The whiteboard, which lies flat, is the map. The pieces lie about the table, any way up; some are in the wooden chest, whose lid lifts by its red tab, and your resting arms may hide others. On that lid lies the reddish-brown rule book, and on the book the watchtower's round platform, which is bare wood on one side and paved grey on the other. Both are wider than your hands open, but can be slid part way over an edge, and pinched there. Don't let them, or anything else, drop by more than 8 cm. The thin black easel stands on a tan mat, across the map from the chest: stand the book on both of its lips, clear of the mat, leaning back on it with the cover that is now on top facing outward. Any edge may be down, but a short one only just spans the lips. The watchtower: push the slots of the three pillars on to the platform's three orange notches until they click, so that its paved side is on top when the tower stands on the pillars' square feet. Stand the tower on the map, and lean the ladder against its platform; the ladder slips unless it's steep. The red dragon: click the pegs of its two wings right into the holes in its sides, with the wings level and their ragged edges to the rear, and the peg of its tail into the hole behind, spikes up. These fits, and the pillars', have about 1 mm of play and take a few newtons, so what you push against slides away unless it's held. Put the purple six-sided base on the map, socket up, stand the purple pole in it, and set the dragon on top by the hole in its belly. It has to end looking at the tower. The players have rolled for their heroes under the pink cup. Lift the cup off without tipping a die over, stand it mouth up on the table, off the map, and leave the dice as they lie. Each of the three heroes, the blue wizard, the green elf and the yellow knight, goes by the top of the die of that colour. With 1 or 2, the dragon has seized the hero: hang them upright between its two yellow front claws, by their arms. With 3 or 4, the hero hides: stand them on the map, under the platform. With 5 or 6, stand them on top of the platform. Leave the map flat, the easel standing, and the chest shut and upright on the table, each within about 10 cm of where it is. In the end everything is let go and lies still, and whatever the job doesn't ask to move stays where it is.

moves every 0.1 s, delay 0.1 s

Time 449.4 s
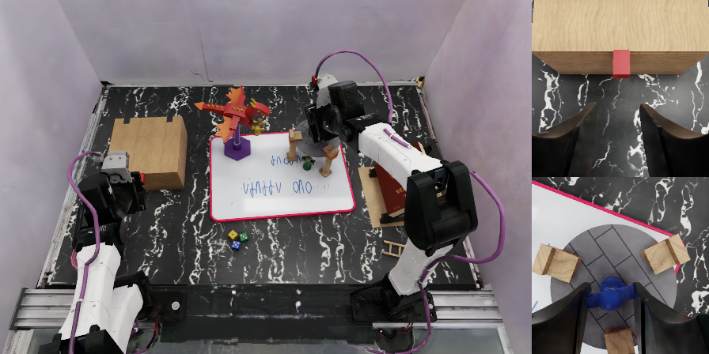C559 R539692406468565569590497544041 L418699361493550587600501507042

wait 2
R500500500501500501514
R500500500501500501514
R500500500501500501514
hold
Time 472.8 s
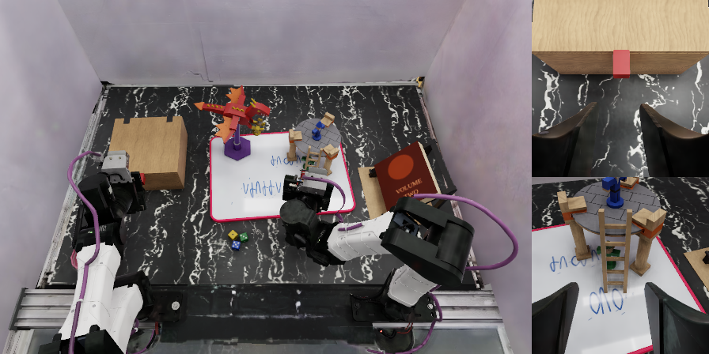C559 R532695368520507598598498480064 L418699361493550587600501507042

hold
hold
hold
hold
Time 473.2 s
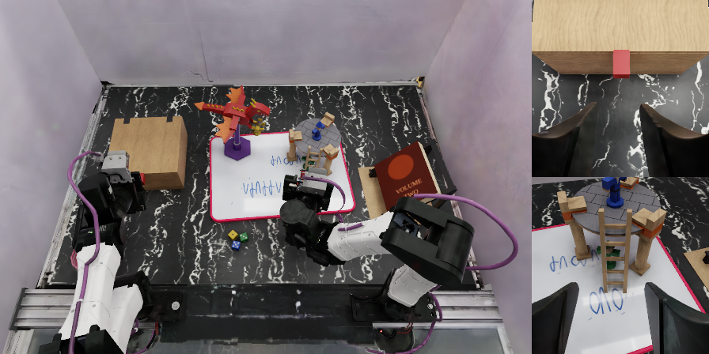C559 R532695368520507598598498480064 L418699361493550587600501507042

hold
hold
hold
hold
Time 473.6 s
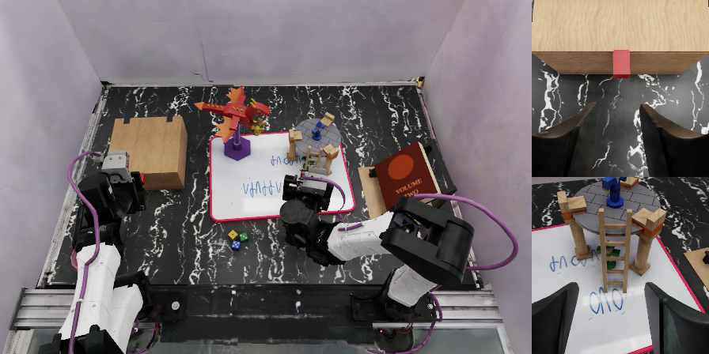C559 R532695368520507598598498480064 L418699361493550587600501507042

hold
hold
hold
hold
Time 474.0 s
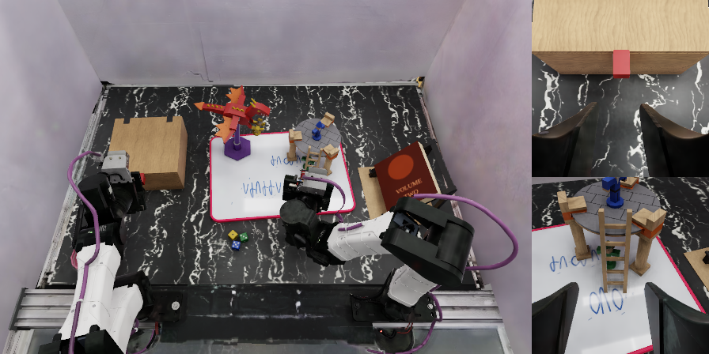C559 R532695368520507598598498480064 L418699361493550587600501507042

done
